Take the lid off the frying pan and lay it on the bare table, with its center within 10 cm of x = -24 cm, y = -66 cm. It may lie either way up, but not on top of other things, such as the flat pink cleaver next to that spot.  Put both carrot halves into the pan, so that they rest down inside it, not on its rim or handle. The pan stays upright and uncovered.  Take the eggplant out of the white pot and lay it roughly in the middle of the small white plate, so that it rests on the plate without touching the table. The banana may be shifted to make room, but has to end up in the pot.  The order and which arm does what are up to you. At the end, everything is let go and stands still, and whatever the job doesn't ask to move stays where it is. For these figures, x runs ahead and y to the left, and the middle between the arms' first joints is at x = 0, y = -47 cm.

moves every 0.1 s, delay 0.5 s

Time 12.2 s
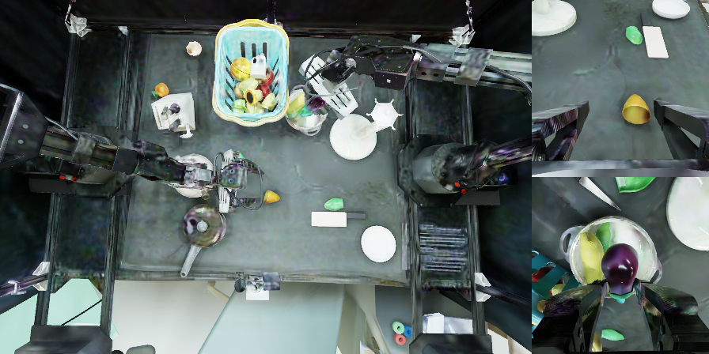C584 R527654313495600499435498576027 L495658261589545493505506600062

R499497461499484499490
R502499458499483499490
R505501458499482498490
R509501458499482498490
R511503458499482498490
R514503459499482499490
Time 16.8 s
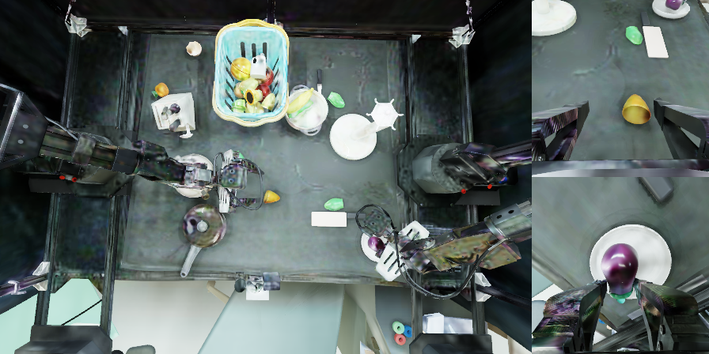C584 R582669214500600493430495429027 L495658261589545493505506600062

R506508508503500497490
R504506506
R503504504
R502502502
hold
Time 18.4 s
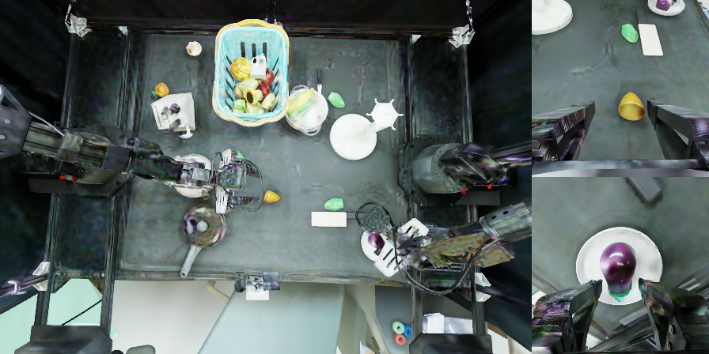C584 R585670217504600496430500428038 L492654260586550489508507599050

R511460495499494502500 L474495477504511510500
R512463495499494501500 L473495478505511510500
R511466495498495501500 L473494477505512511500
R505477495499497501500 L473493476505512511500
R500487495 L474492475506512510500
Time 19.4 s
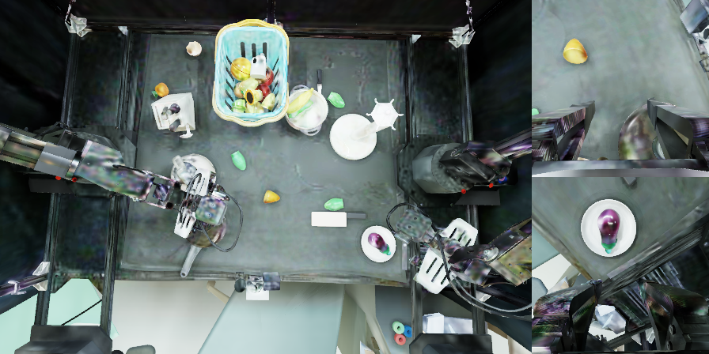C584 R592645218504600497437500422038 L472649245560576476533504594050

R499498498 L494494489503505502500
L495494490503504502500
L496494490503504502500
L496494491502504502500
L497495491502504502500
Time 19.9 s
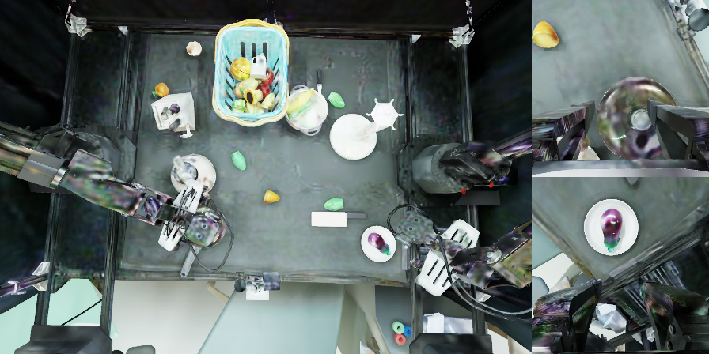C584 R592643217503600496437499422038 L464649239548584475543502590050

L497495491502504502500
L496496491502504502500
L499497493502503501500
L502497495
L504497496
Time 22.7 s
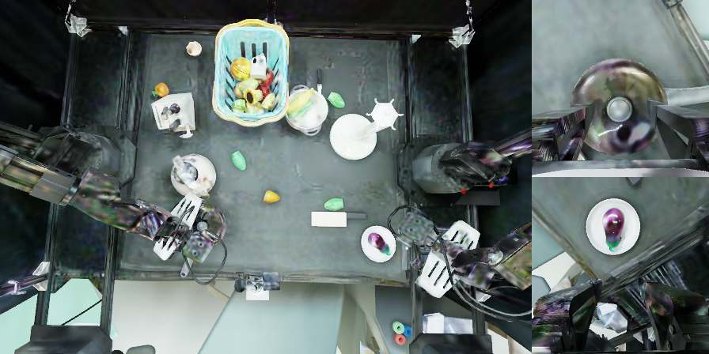C584 R592643217503600496437498422038 L459657234541588477551499586050

L495505503
L496504503
L496504503
L496504503
L496503503
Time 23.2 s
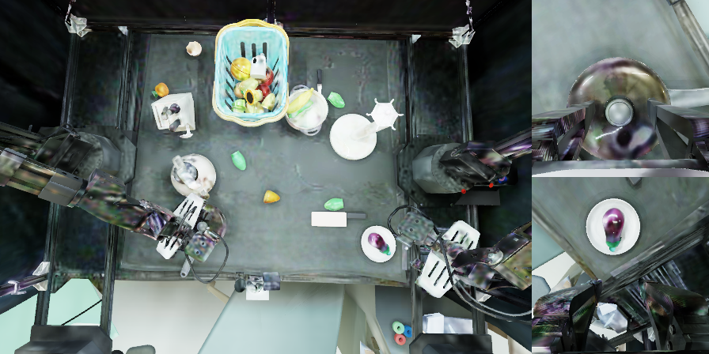C584 R592643217503600496437498422038 L459660233541588477552499586050

L498502502
hold
hold
hold
L500500501500500500460
L500499500500500500460
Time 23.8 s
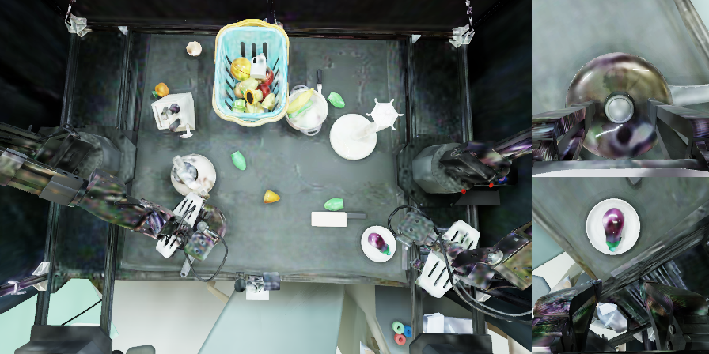C584 R592643217503600496437498422038 L458661234540589477551499586050

L500500500500500500465
L500500500500500500475
L500499500500500500475
L500500500500500500475
L500488500
L500477500
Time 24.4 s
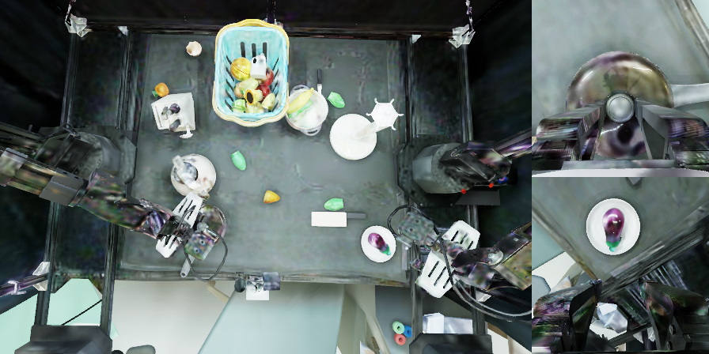C584 R592643217503600496437498422038 L458661234540589477551499586026

L501467499
L504462498
L505473497
L505483497
L504491497
L504492497
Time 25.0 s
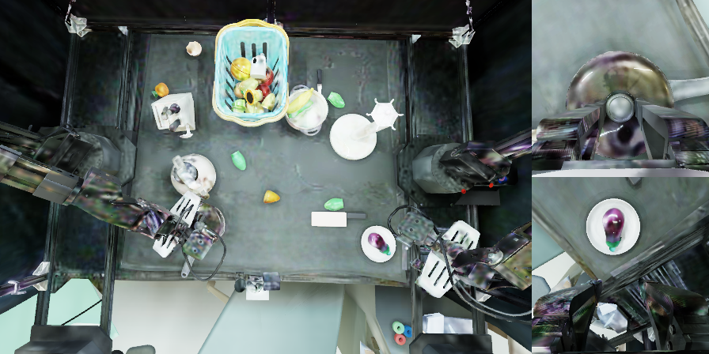C584 R592643217503600496437498422038 L457657235538590478551499586026

L504493497
L505492497
L504494498
L502496498
L501498499
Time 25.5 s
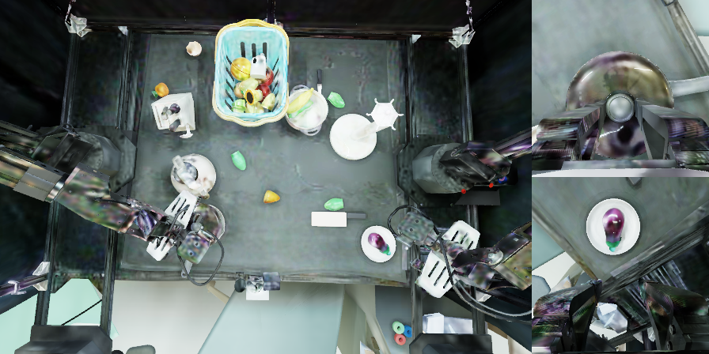C584 R592643217503600496437498422038 L457652235538590478551499586026

hold
hold
hold
hold
L510502497
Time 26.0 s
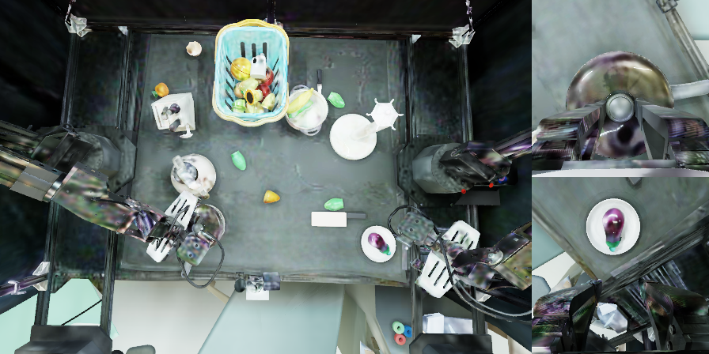C584 R592643217503600496437498422038 L458650234540589477551499586026

L521502494
L531504492
L536506493
L539507493
L540507493
L540506493
L540506493
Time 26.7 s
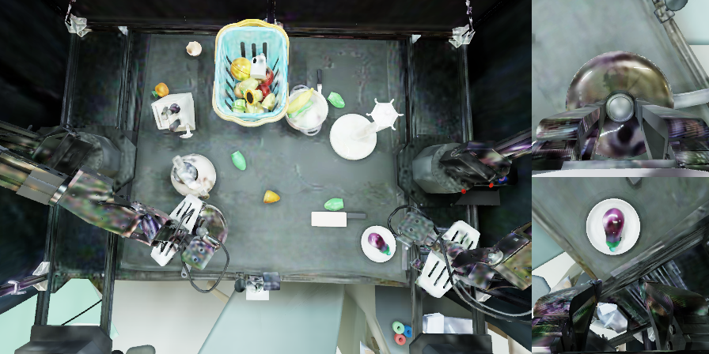C584 R592643217503600496437498422038 L462649232540589476552499585026

L539506492
L539506493
L539505493
L540505493
L541504493
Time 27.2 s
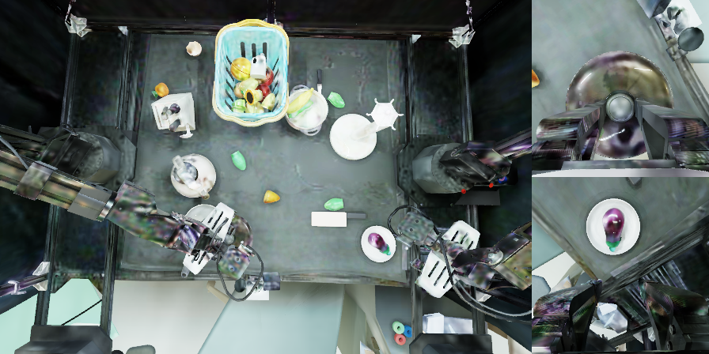C584 R592643217503600496437498422038 L479651227540589477552499585026

L540504493
L540503493
L540503493
L541502493
L540501493
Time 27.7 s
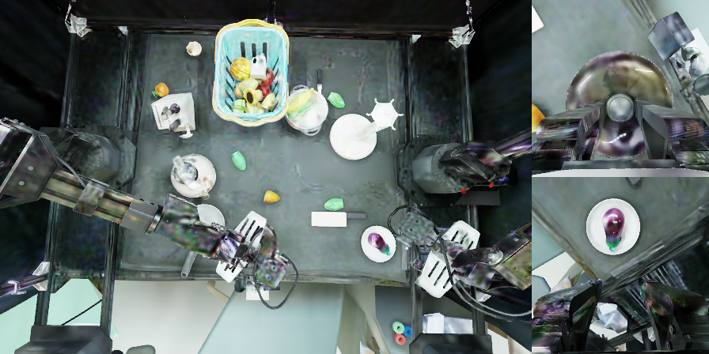C584 R592643217503600496437498422038 L496653223539589477552499585026

L541500493
L541501493
L540503494
L538504494
L526501497
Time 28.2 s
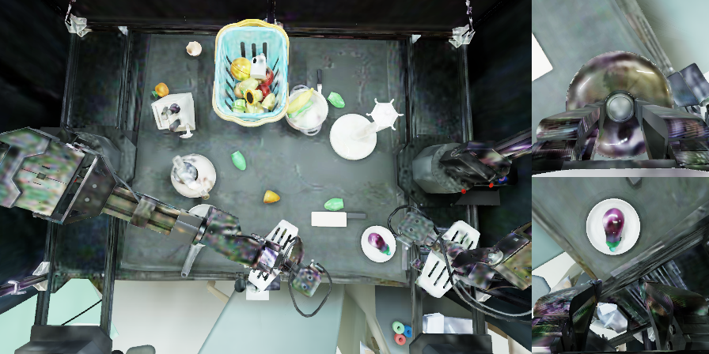C584 R592643217503600496437498422038 L513656218539589477552499585026

L517506500
L512510501
L510513502
L509508502
L507505503
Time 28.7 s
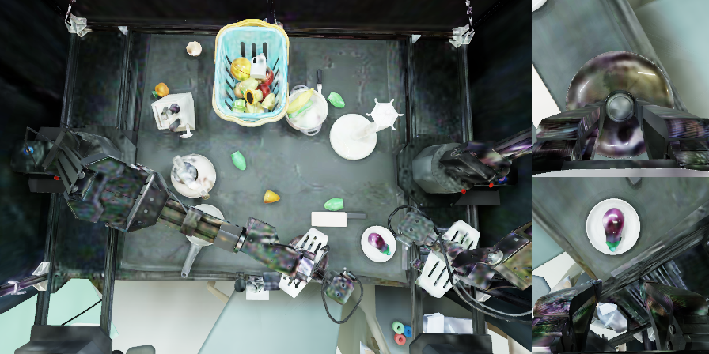C584 R592643217503600496437498422038 L530659213538590477552500585026

L505503503
L504503504
L503504504
L502507505
L501507505
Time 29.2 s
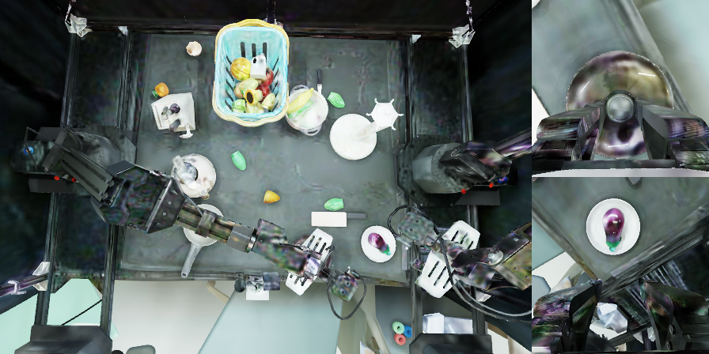C584 R592643217503600496437498422038 L532666212538590477552500585026

L501506505
L501503505
L501501505
L501500505
L501500505
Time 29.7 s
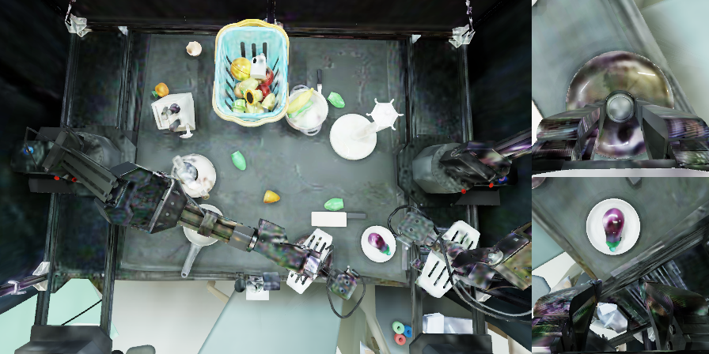C584 R592643217503600496437498422038 L533669212539589477552499585026

L501500505
L501500505
L500500504
L500500504
L500499505
L500499504
L500499502
hold
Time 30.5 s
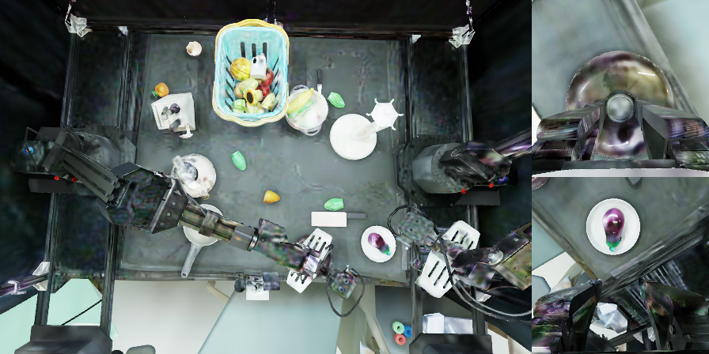C584 R592643217503600496437498422038 L533669212540589477552499585026

L500497500
L500497498
L500498498
L500498498
L500498498
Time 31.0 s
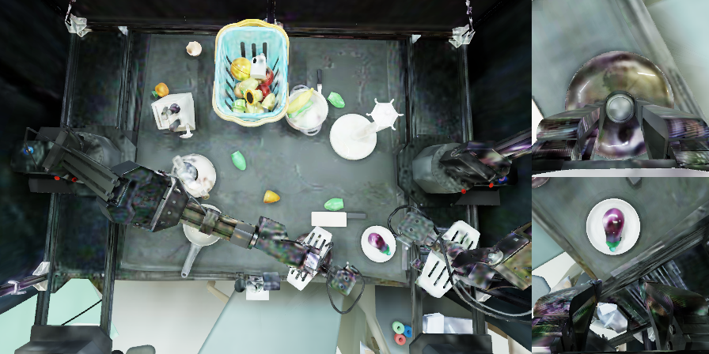C584 R592643217503600496437498422038 L533670213539589477552500586026

L500498498
L500498498
L500499498
L500499498
hold
L500499499500500500523
L500499499500500499523
L500499499500500499519
L501498499
L501496498
L500497498
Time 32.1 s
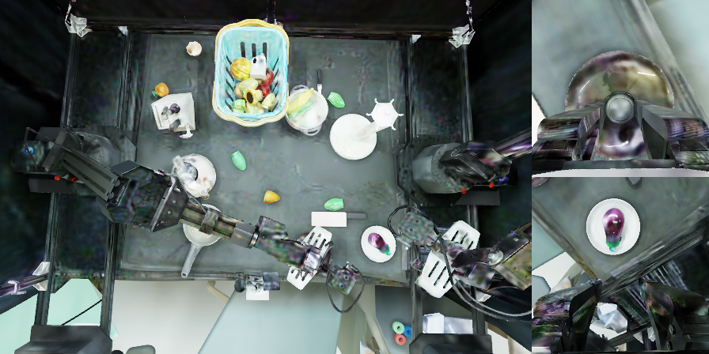C584 R591643217503600496437498422038 L533670214539589477551499586027

L501497499
L500486499
L499474500
L496463504
L494459507
L486470517499495501500
L479485527500491503500
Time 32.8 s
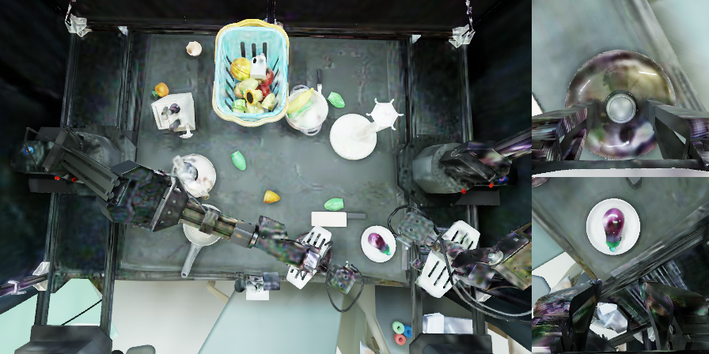C584 R591643217503600496437498422038 L533670214539589478552499586047

L477496534501489503500
L478500538501489502500
L477504540501489502500
L476505540501490502500
L476505538501490502500
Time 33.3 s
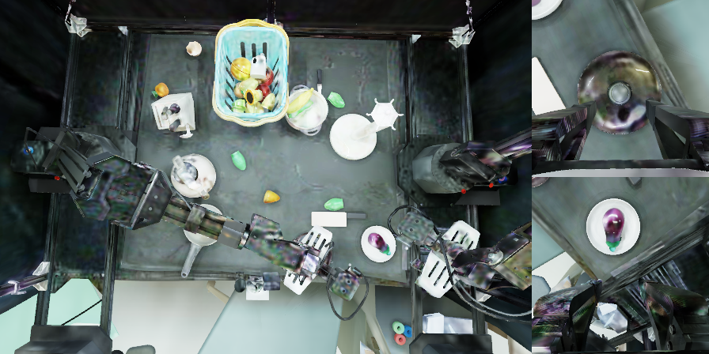C584 R591643217503600496437498422038 L529657216540589478550500587047

L475507538501490503500
L475507537501490503500
L476507537501490503500
L483506526501493502500
L485507524501494502500
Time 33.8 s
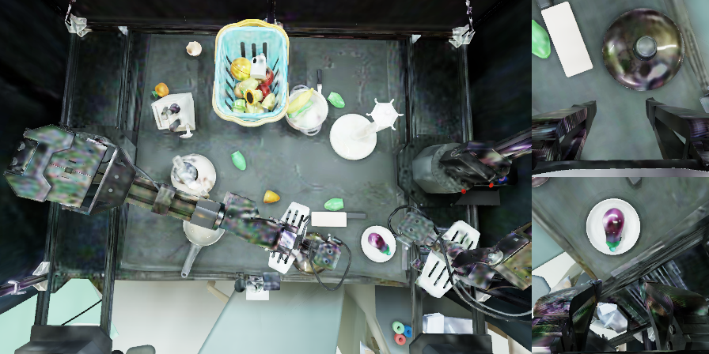C584 R591643217503600496437498422038 L519656230540590485536500593047

L485508522501494502500
L486508522501494502500
L488508520501495502500
L491508517501496502500
L491508515501496503500
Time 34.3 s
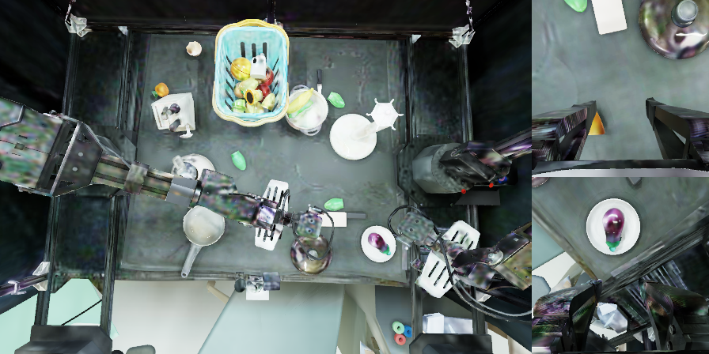C584 R591643217503600496437498422038 L509656243540591491523500597047

L492508513501496503500
L492508513501497502500
L492509513501497503500
L493509512501497502500
L493509511501497502500
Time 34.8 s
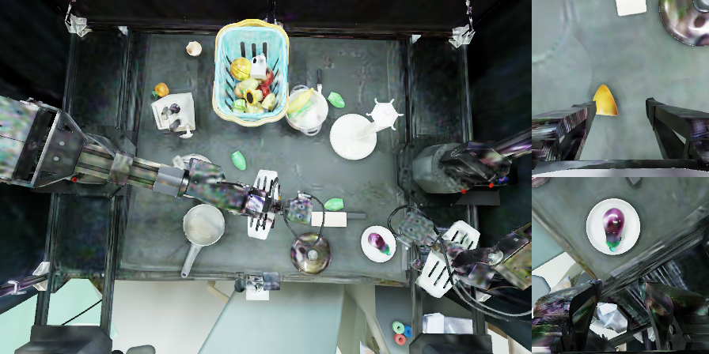C584 R591643217503600496437498422038 L505656248540591493518500598047

L495509509501498502500
L496508507
L497508506
L498508505
L498509505
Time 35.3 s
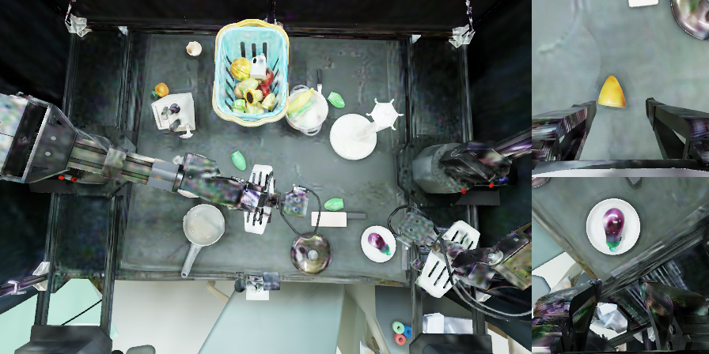C584 R591643217503600496437498422038 L503656252539592495514499599047

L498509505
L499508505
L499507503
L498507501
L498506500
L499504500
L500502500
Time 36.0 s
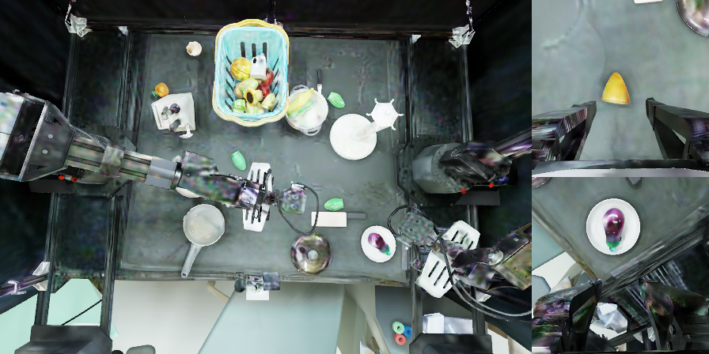C584 R591643217503600496437498422038 L502656253539592496513499599047

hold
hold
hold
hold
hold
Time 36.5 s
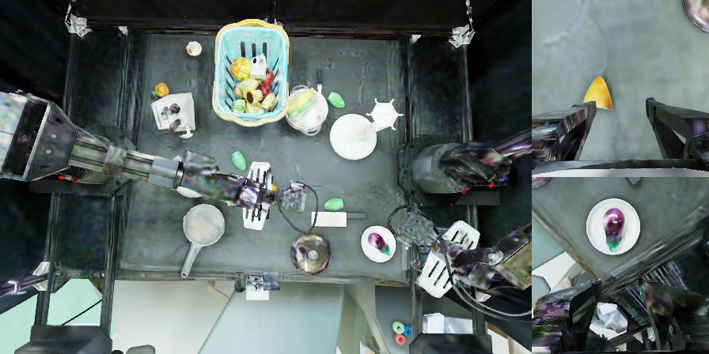C584 R591643217503600496437498422038 L502658254538592496513499599047

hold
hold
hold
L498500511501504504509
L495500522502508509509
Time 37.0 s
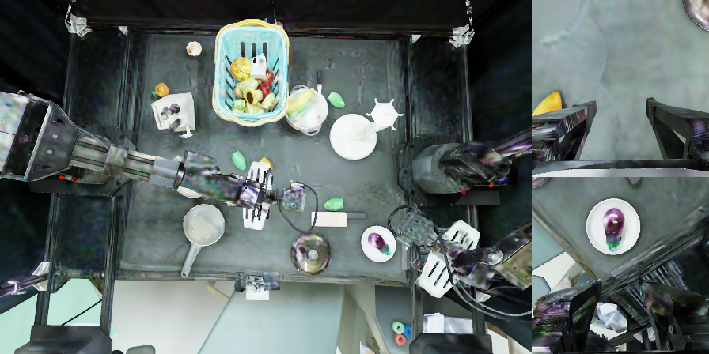C584 R591643217503600496437498422038 L502658254538592496513499599047

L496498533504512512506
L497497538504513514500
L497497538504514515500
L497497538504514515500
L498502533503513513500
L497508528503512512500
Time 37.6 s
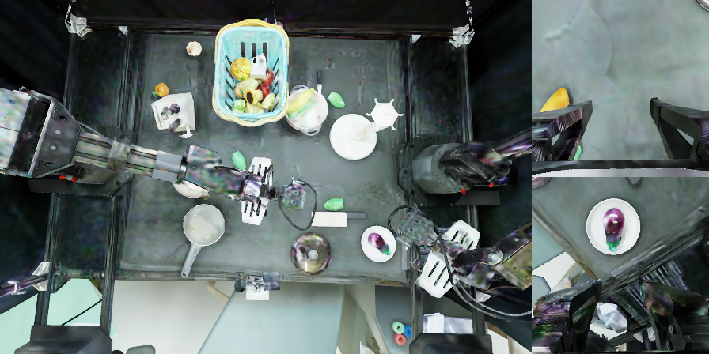C584 R591643217503600496437498422038 L501658258531595496520498598055

L499516517502507507500
L501519509501503503500
L502518503
L502513502
L501511501
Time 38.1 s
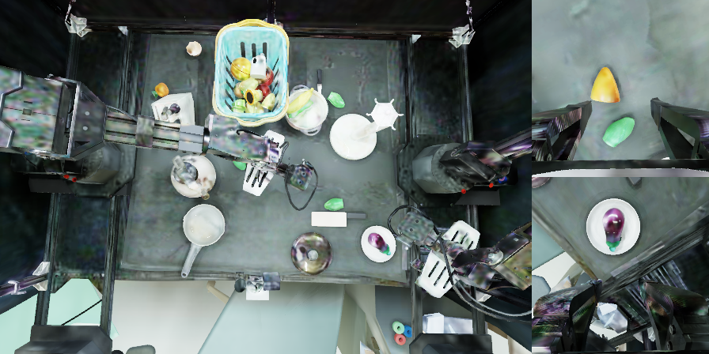C584 R591643217503600496437498422038 L499660275507600497543499590056

L499511501
L498511500
L499509500
L498509500
L499509500
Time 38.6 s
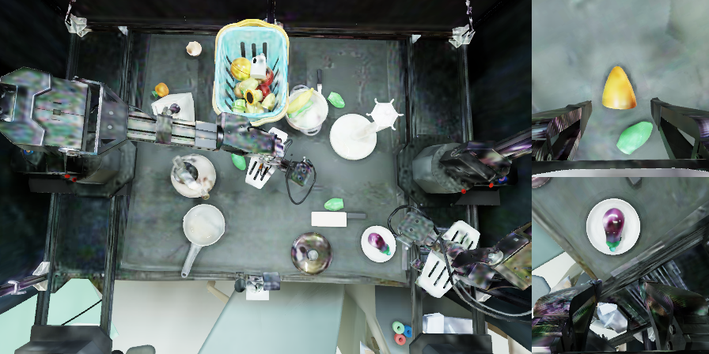C584 R591643217503600496437498422038 L500667277505600498545499589056

L499508500
L498505500
L498501500
hold
L498500500
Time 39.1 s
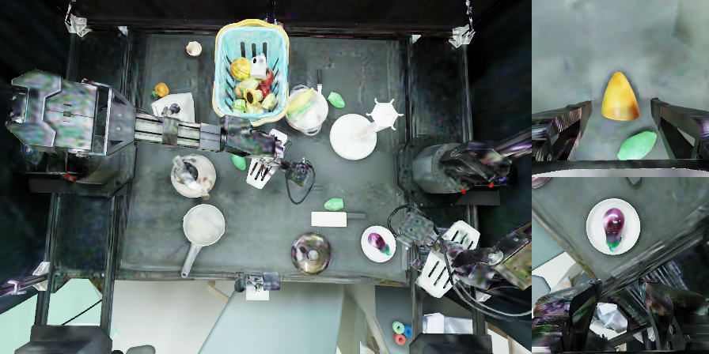C584 R591643217503600496437498422038 L501671278505600498545499589056

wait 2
L499500500500501500460
L499500499500501500460
L500499500500500500460
L500499500500500500466
L500499500500500500466
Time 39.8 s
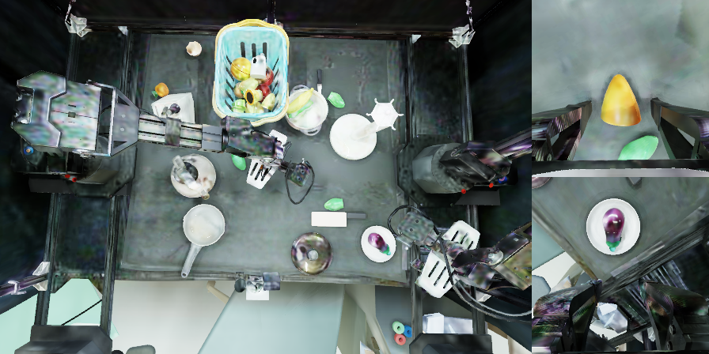C584 R591643217503600496437498422038 L500672278504600498545500589056

L500499500500500500466
L500491500
L500484500
L502472500
L505463499
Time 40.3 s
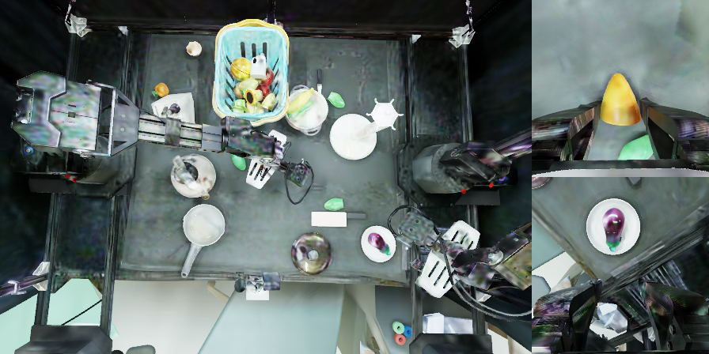C584 R591643217503600496437498422038 L500673278504600498546500589035

L506461500500500497490
L507464499500500497490
L506474499500500497490
L506483499500500497490
L506488499500500497490
L506489499500500497490
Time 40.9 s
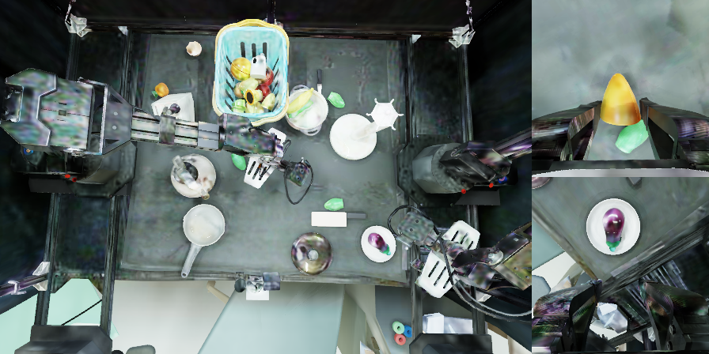C584 R591643217503600496437498422038 L499667278501600498546501589035

L506490499500500497490
L506490499500500496490
L505491499500500497490
L503495499
L502498499
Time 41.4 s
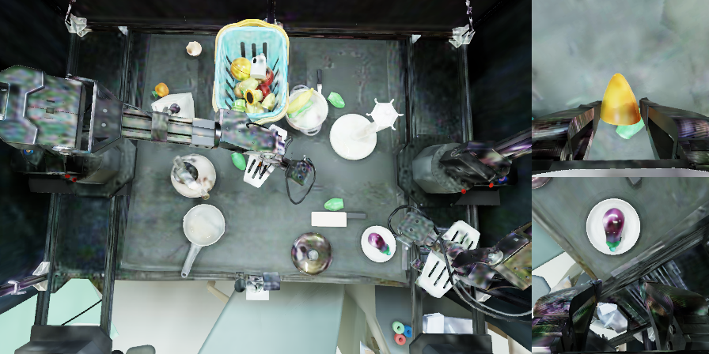C584 R591643217503600496437498422038 L499662278501600498546501589035

hold
hold
hold
hold
hold
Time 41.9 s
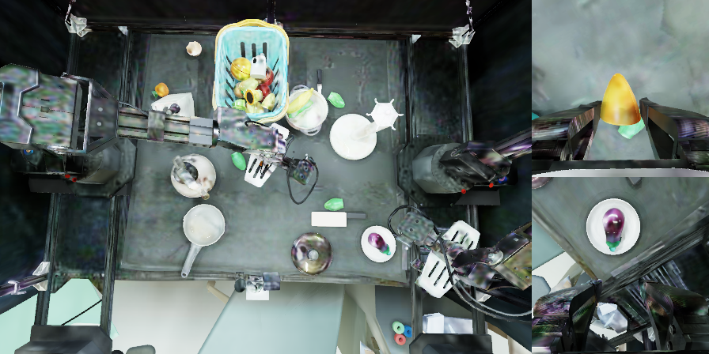C584 R591643217503600496437498422038 L500659278504600498546500589035

hold
L492500492500506500490
L483500484500512500490
L473501475500518500490
L469501469500521501490
L466502469500522501490
L465503471500522502490
L465504471500521502490
L465505471500521502490
L465505471500521502490
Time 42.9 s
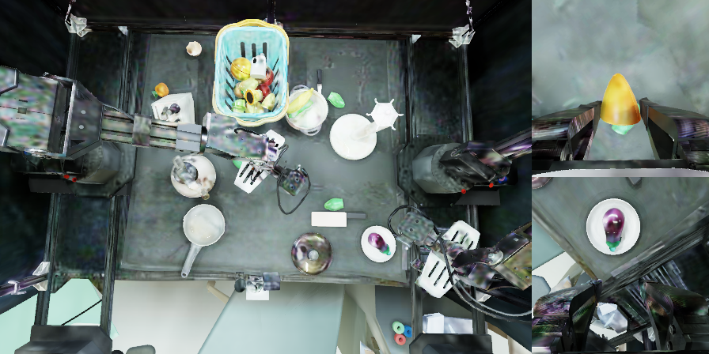C584 R591643217503600496437498422038 L495658273505600498558499581035

L464506472501522502490
L463506472501522502490
L464506472501522502490
L464506472501522502490
L464506473501521502490
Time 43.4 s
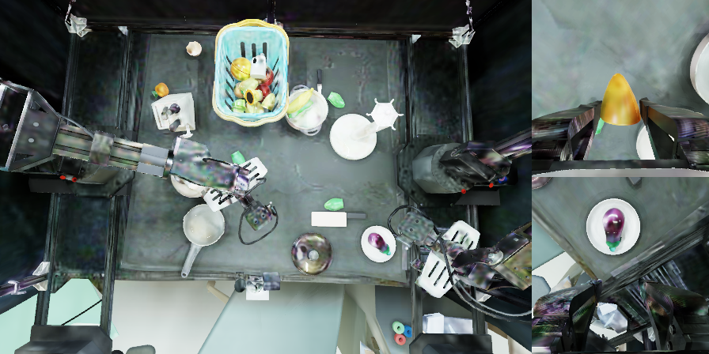C584 R591643217503600496437498422038 L482657260504600496582499558035

L466511475501522503490
L468515478501522503490
L478514488501514503490
L485520493501506502490
L488526498501502503490
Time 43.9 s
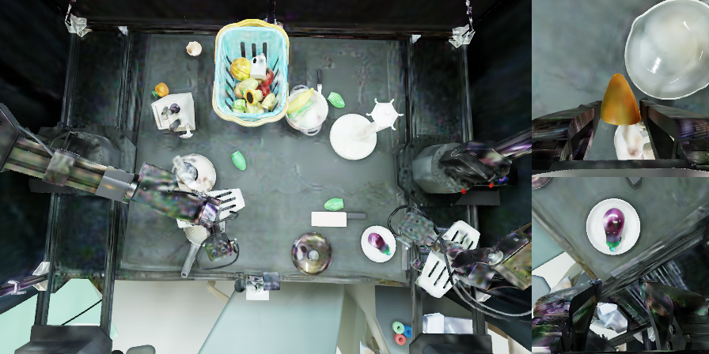C584 R591643217503600496437498422038 L467656246504600494597498524035

L489529499501501503490
L488527499502500504490
L490525501502500504490
L491524502502500504490
L491523503502500504490
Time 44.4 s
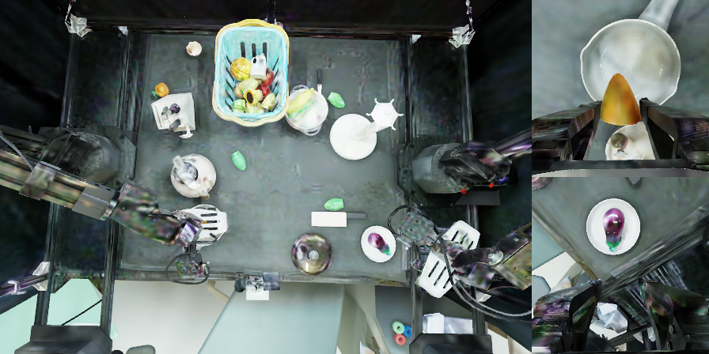C584 R591643217503600496437498422038 L460659239504600493600496505035

L491522503502500504490
L491522504502500504490
L491522503502500505490
L491521504503500505490
L490518504503500505490
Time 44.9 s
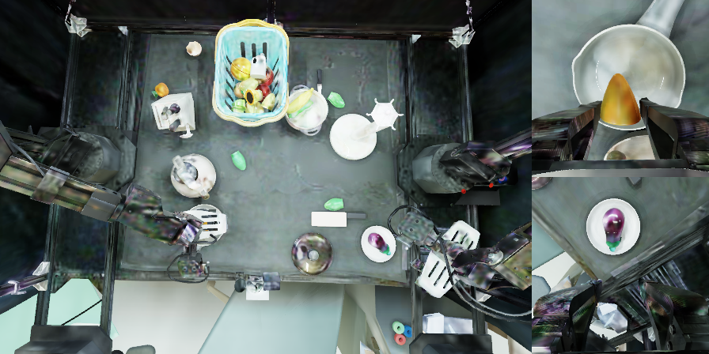C584 R591643217503600496437498422038 L459664238504600493600496505035

L491515504502500504490
L491513504502500504490
L491513504502500504490
L491512504502500504490
L491512504502500504490
